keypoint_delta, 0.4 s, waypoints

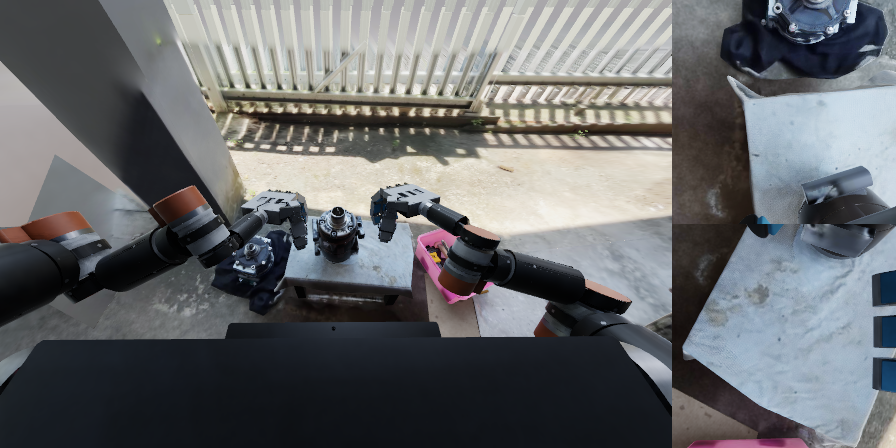R 151 568 411, -3 94 -33, -20 -33 -92, 74, tips -100 -53 143, -121 -142 145, -94 -161 142, -67 -177 139. L -117 566 390, 3 95 -32, -32 31 90, 109, tips -102 46 144, -137 175 141, -108 191 140, -75 201 139. Base. Camera 964, 0 79 61, 100 0 0

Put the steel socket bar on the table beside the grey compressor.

R504499500499499496501502505t500498499i504506499m504506499r504507499 L497499501499501503502499495t500500500i500500500m500499500r500499500 B500500500
